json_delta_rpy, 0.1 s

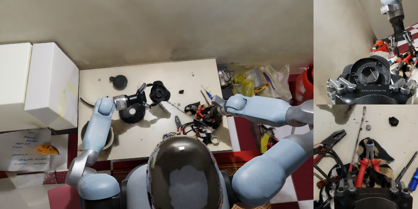R 400 -247 45, 19 31 -93, 85 -53 0, 60. L 499 7 168, 25 -95 -19, -87 -13 -47, 96. Camera 23 41 1329, 33 -1 -94, -8 -100 -2

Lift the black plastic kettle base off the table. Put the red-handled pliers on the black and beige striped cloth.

{"right": {"position": {"x": 0.5, "y": -0.2, "z": 0.4}, "rotation": {"roll": 0.1, "pitch": -0.2, "yaw": 0.1}, "grip": 0.24}, "left": {"grip": 0.53}}
